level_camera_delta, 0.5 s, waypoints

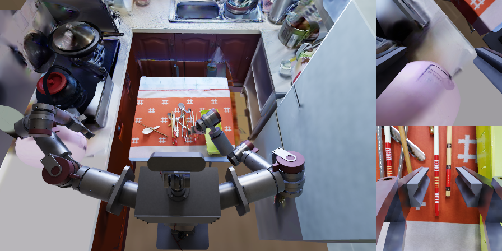R 62 1193 606, -2 94 35, 100 0 6, 35. L -511 947 502, -2 96 27, 72 20 -66, 82. Camera 1222, 1 87 49, 100 -1 0

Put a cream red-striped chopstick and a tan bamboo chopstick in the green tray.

R501511499500500500500
